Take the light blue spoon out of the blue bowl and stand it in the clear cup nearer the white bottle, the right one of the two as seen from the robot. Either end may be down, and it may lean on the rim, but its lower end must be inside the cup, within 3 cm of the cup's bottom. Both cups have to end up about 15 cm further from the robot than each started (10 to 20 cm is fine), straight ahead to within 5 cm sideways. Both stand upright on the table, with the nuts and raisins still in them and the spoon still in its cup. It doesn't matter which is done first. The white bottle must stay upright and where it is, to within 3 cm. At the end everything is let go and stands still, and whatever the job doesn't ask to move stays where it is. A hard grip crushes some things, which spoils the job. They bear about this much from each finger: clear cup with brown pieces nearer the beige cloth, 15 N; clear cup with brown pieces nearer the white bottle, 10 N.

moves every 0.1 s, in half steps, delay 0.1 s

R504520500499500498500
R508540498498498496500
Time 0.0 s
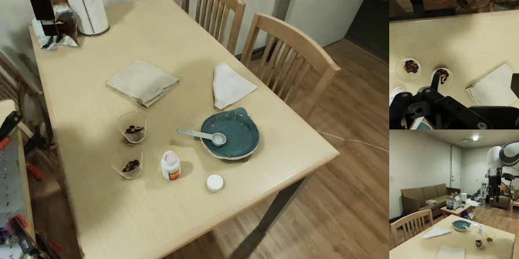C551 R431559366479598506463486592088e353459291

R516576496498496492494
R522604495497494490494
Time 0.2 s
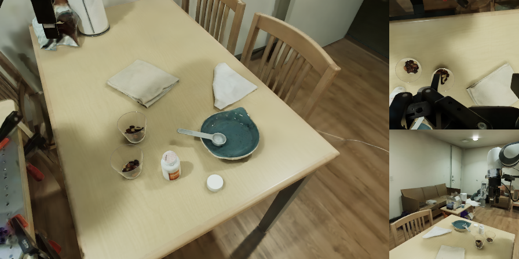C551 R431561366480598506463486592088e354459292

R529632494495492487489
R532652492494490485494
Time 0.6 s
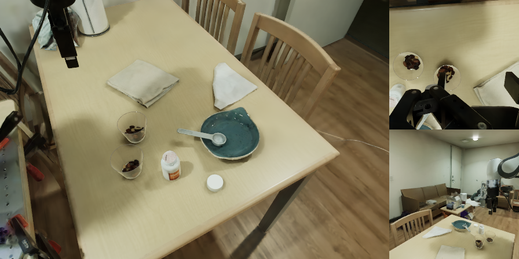C551 R435579365485599505461489591075e361457297

R536666490493486483490
R537664492493488483495
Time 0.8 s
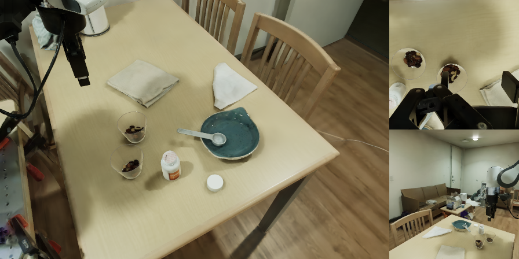C551 R437591364490599504458492590069e368457302

R535652493494488485492
R534640496495490487500
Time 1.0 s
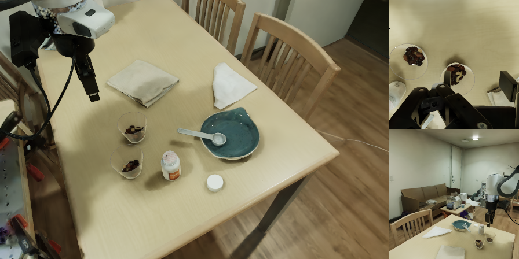C551 R439603364494600502455495589064e377457309

R529610499497494490495
R523586501498498492500
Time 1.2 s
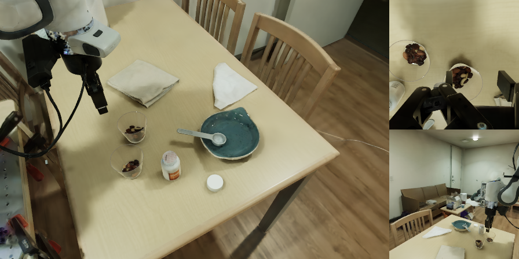C551 R441613363497600501452498588060e386459315

R520552503
R521524505
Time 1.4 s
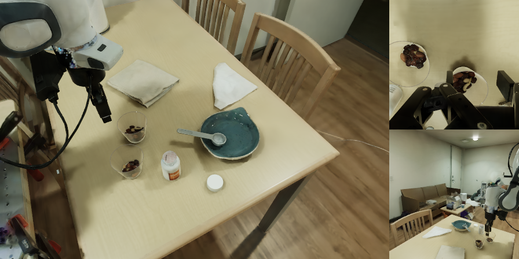C551 R441620362499600500451499587059e392461319

R521506505
R519498506
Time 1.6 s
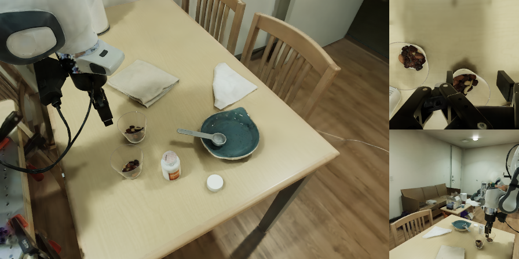C551 R441622362499600500451499587059e395462320

R518496504
R515496503
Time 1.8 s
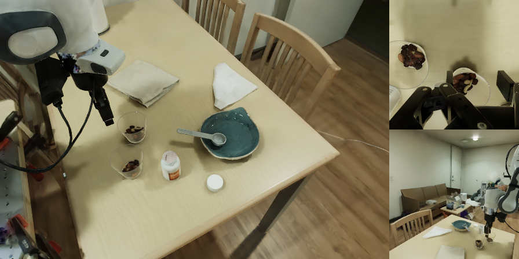C551 R442622363499600500451500587059e395462321

R513498502
R509500500
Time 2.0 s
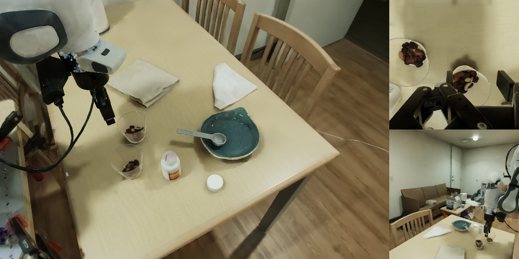C551 R443621363500600500451500587059e395462320

R504502500
hold
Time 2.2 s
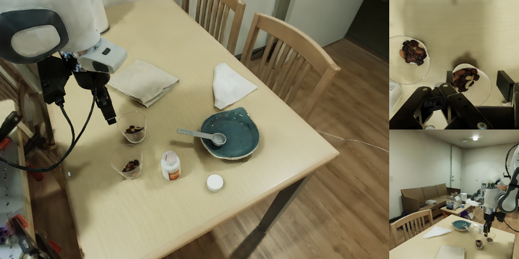C551 R443621363500600500452500588059e395463320

hold
hold
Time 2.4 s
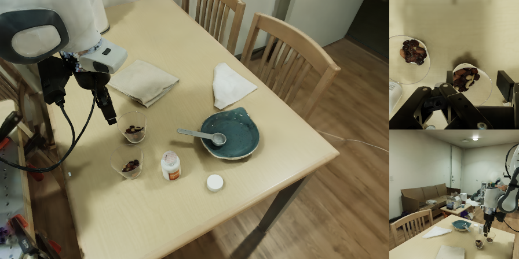C551 R443621363500600500452500588059e395463320

hold
hold
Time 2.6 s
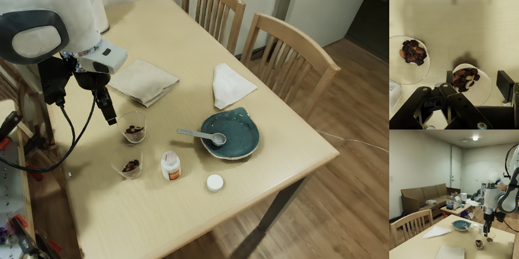C551 R443622363500600500452500588059e395463321

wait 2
R496520497
R492540497
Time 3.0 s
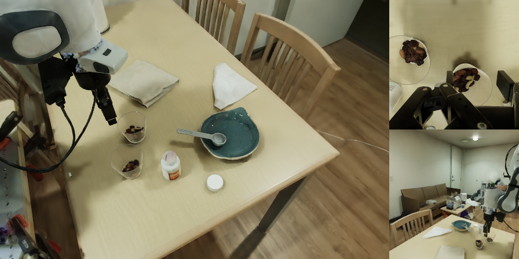C551 R444622363500600500452500588059e396463321

R488570495
R483594493
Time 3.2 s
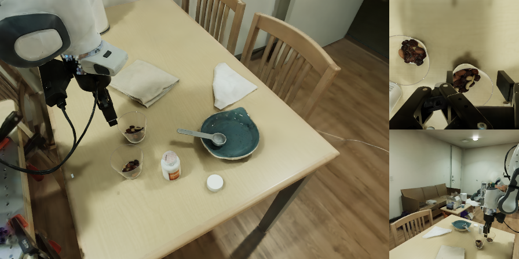C551 R444624363501600500452500588059e398464322

R487602496
R492600502
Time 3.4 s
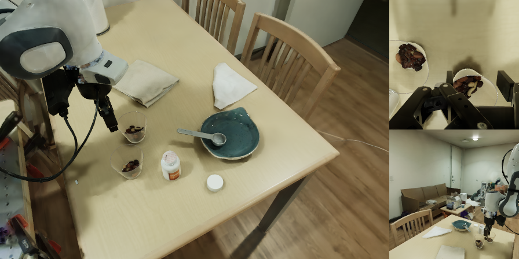C551 R443630362501600501452500588059e402467325

R509578513
R525554521
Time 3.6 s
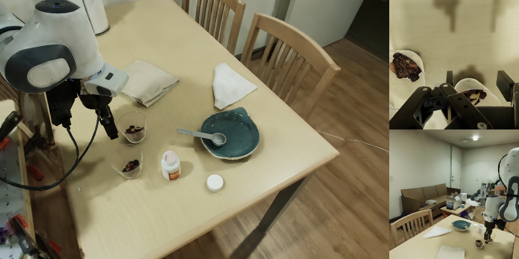C551 R441637362500600501452499588059e408471330

R542530528
R551514532
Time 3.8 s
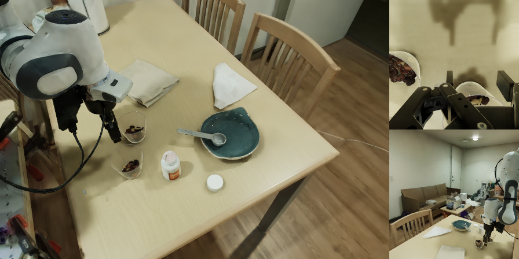C551 R443641363500600501452499588059e412475333

R562504537
R571502540
